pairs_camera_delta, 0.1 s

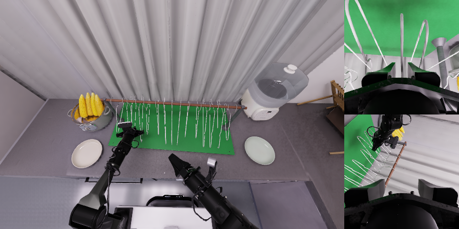R 13 165 424, -64 -49 59, -34 -51 -79, 60. L -262 93 786, -11 -33 94, -99 12 -7, 21. Camera 865, 0 -53 -85

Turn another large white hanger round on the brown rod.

R: rotation rx=+0.0 ry=+0.0 rz=-0.1 grip=+1 | L: position x=+0 y=-1 z=+2 rotation rx=+0.5 ry=+0.3 rz=+0.3 grip=+1
